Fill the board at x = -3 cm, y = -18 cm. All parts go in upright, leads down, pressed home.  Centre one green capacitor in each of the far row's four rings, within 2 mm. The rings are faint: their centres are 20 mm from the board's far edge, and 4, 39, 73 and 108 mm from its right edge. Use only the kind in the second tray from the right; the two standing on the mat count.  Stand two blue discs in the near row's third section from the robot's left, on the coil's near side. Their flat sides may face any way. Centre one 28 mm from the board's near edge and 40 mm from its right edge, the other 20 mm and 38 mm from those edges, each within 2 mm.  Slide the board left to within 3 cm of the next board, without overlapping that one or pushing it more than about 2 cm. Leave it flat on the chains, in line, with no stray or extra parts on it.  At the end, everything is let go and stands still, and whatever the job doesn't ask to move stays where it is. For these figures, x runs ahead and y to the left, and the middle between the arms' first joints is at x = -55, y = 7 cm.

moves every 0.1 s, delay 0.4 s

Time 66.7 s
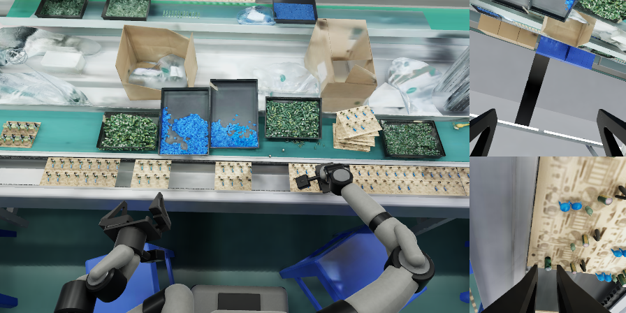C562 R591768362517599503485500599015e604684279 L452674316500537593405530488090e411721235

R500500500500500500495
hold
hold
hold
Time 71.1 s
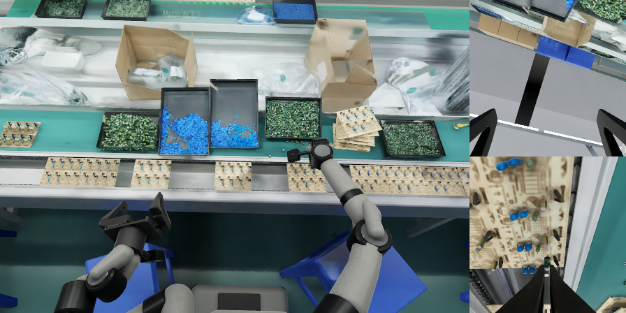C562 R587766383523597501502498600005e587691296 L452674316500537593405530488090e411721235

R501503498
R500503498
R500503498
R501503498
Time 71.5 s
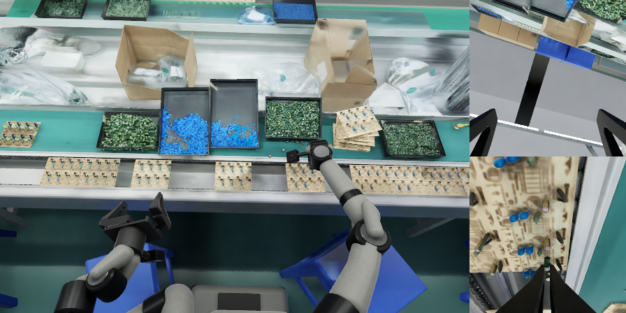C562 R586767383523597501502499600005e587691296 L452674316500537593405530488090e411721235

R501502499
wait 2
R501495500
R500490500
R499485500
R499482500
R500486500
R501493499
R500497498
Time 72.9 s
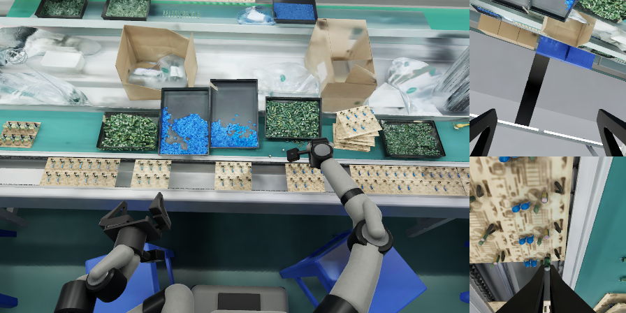C562 R586764383523597501502498600005e587690295 L452674316500537593405530488090e411721235

R500497500
hold
hold
hold
hold
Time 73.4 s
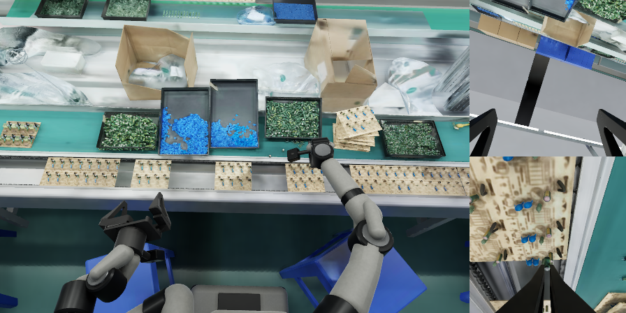C562 R586763382523597500502499600005e588689295 L452674316500537593405530488090e411721235

R493502501500498503500
R489504502500496506500
R490504502500497506500
R496506501
R500506501
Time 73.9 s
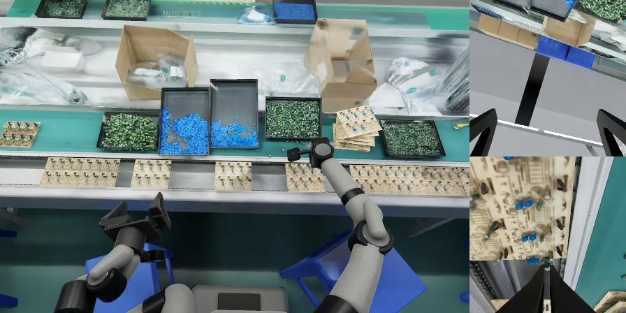C562 R585763382521598500500500600005e588689295 L452674316500537593405530488090e411721235

R499507502
R499509502
R500509502
R501509502
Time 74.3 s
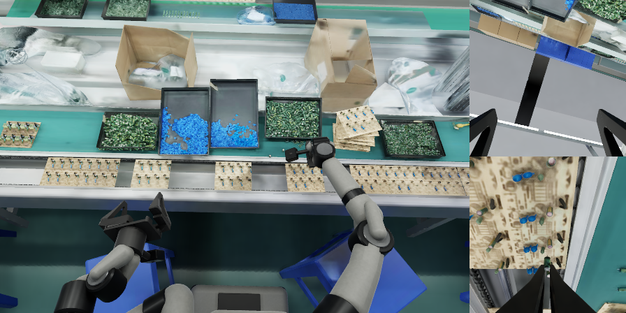C562 R583764382517599500499501600005e588690295 L452674316500537593405530488090e411721235

R500509502
R499508502
R498506502
R498505502
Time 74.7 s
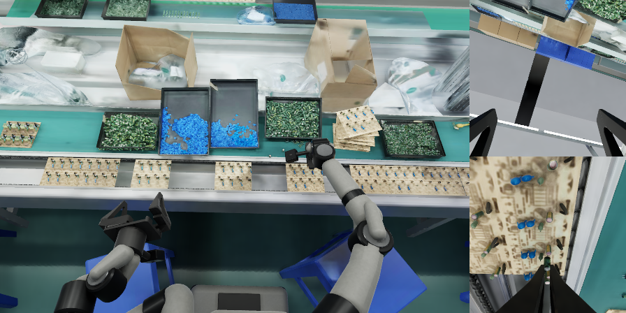C562 R584766382517599499499501600005e588691295 L452674316500537593405530488090e411721235

R498505502
R498504502
R498504502
R499504502
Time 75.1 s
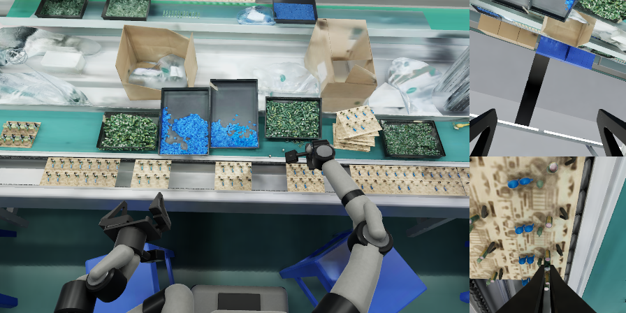C562 R583767382516599500499500600005e588692295 L452674316500537593405530488089e411721235

R499504501
R499503501
R499503500
R499503500
R499503500
R499502500
R499502499
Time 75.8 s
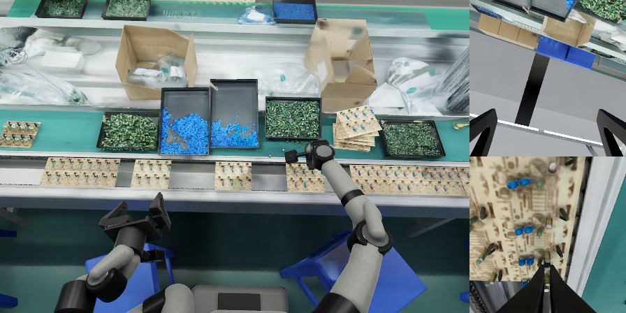C562 R583768382516599500499500600005e588692295 L452674316500537593405530488089e411721235

R499502499
R500500499500499500517
R501497499500500500517
R502490499500500500510
R502485498
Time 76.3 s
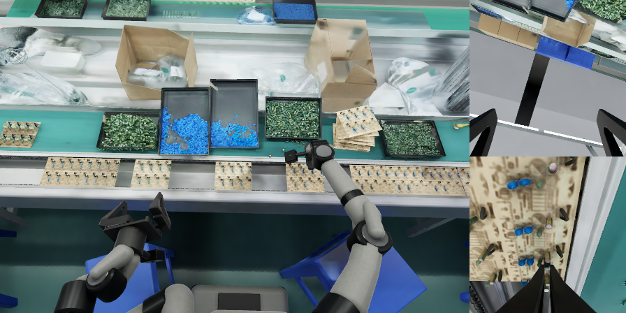C562 R583768383516599501499499600005e588692296 L452674316500537593405530488089e411721235

R495475504500503505500
R488467509501507510500
R479470515502509514500
R471479517501509516500
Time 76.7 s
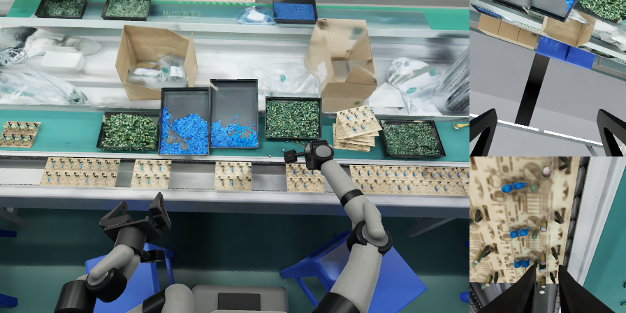C562 R582767383516599502498499600020e588691296 L452674316500537593405530488089e411721235

R466488517500508516500
R465494515500507515500
R476497508500504510500
R477498509500505511500
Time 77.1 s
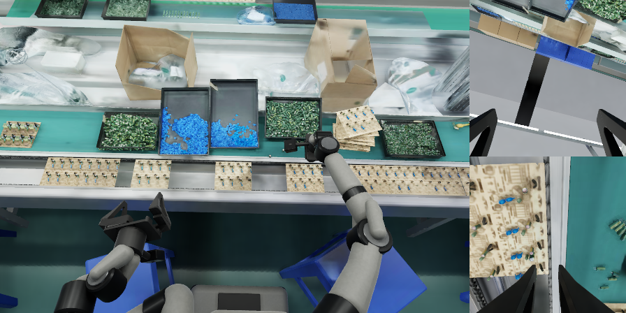C562 R575757389499600504509496600020e586690297 L452674316500537593405530488089e411721235

R478497513501507512500
R481498511501506510500
R481501508501504509500
R485501508501505509500
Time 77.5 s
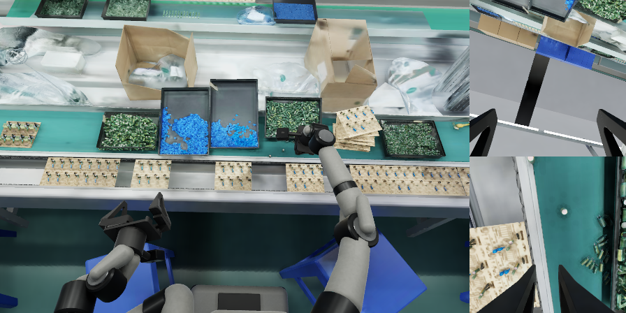C562 R564756394482598506517497598020e580693301 L452674316500537593405530488089e411721235

R489502507500505508500e490501504
R491502506500504507500
R493498504501501505500
R495498503
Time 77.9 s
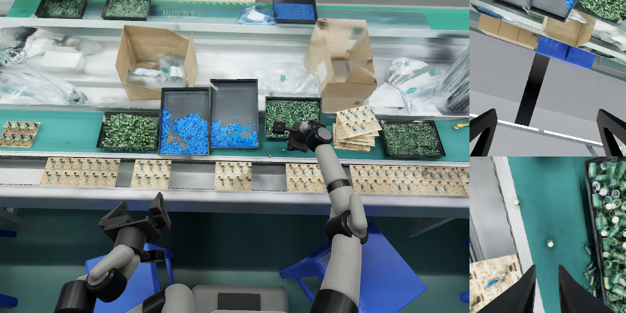C562 R558757398470595509525498597020e576695303 L452674316500537593405530488089e411721235

R499501502
R501503501
R501501501
R502501501
